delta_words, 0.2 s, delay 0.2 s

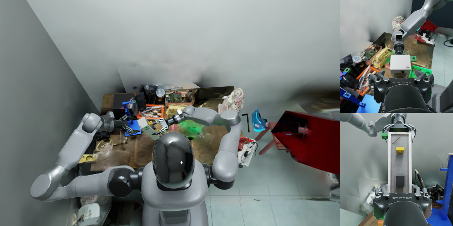R -157 1264 583, -91 9 -40, -40 0 92, 65. L -222 1127 558, 69 66 30, 40 0 -91, 92. Camera 1502, -2 87 49, 100 2 0

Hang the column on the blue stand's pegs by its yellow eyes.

R right 0 tipaway 0 close 41 L right 21 down 23 away 6 tipaway 0 open 1
